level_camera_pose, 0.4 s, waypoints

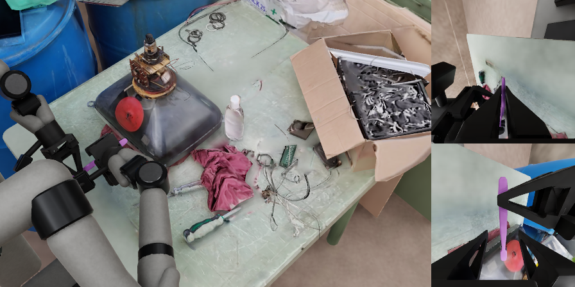R -269 977 647, -50 71 50, -50 -71 50, 58. L -320 981 610, 50 71 -50, -50 71 50, 6. Camera 1086, 0 82 58, 100 0 0
R433744412450571550450429550058 L420745402550571450450571550006

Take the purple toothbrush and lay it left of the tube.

R435740409450571550450429550061 L420746403551571451450570550000
